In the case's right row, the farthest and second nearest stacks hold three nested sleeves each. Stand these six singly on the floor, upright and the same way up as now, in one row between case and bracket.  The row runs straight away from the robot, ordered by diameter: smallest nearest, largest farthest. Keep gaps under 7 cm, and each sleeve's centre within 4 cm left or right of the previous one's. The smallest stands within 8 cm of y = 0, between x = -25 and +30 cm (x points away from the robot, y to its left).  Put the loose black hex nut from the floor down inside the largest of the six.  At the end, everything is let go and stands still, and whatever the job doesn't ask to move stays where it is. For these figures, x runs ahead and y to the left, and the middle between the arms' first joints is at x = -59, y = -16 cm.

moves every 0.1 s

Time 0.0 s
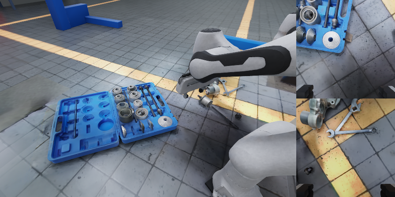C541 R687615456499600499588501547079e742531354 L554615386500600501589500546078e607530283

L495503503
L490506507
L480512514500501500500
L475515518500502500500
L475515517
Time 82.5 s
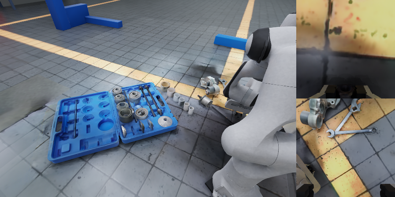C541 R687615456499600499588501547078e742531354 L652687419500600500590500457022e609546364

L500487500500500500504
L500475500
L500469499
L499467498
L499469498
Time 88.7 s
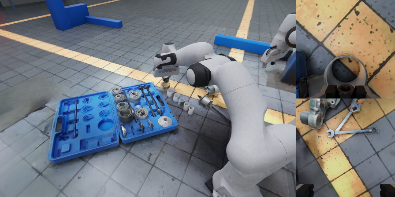C541 R687615456499600499588501547078e742531354 L535668496501600500598499522022e568583386

L500507501
L500507501
L500505500
hold
hold
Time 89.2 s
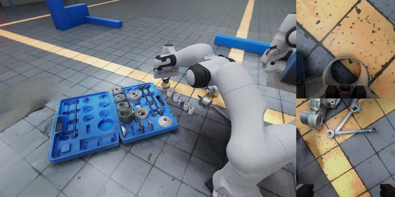C541 R687615456499600499588501547078e742531354 L535671496501600500597499523022e568584386

hold
L501505501
L501510501
L500516501
L499516501
L499509501
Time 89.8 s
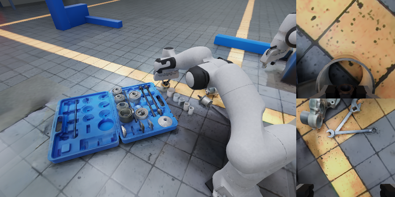C541 R687615456499600499588501547078e742531354 L536677496500600500597500523022e568587387

L500507501
L500507501
L500510501
L500508501
L500506501
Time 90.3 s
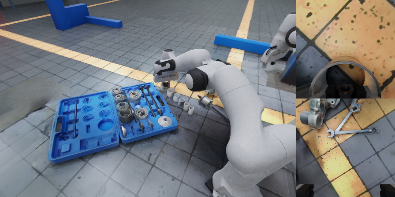C541 R687615456499600499588501547078e742531354 L536680496500600500597500523022e568590387

L500506500
L499508500
L499505500
hold
hold
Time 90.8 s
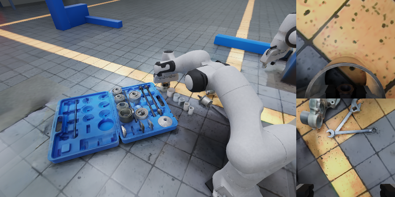C541 R687615456499600499588501547078e742531354 L535682496500600500597500523022e568591388

L500500500500499500514
L500500500500499500506
hold
hold
hold
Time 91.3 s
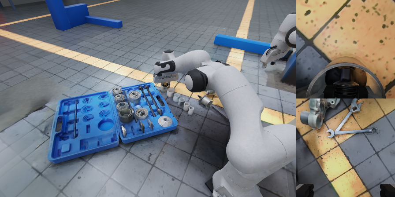C541 R687615456499600499588501547078e742531354 L535682497500600500597500523025e568591388

hold
L500494500
L500488500
L500479499
L501475499
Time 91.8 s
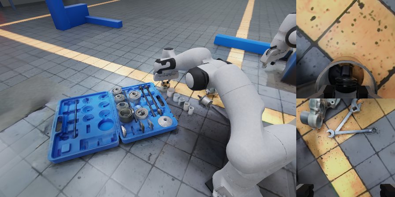C541 R687615456499600499588501547078e742531354 L535676497500600500597500523025e568588387

L501472498
L501471498
L503471495
L504471493
L506473489
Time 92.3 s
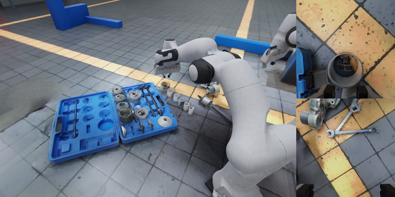C541 R687615456499600499588501547078e742531354 L536660495500600500597500523025e569577384

L507473488
L506480489500500500540
L505486492500500500540
L502496496500500500537
L501500500500500500516
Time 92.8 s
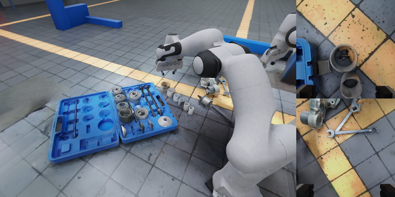C541 R687615456499600499588501547078e742531354 L538652491500600499597500523074e570567380

L500501501500500500506
hold
hold
hold
hold
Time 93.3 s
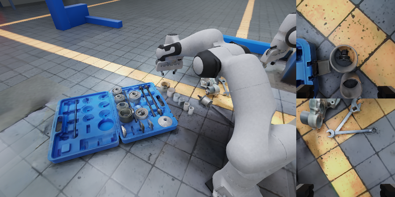C541 R687615456499600499588501547078e742531354 L538652491500600500597500523076e570568380

hold
hold
hold
hold
hold
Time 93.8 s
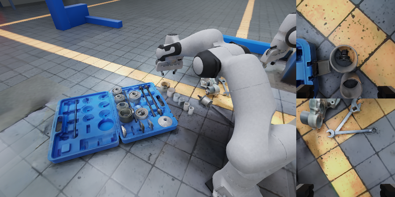C541 R687615456499600499588501547078e742531354 L538652491500600499597500523076e570568380

hold
hold
hold
hold
hold
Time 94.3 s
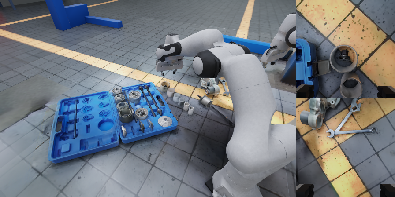C541 R687615456499600499588501547078e742531354 L538652491500600499597500523076e570568380

done
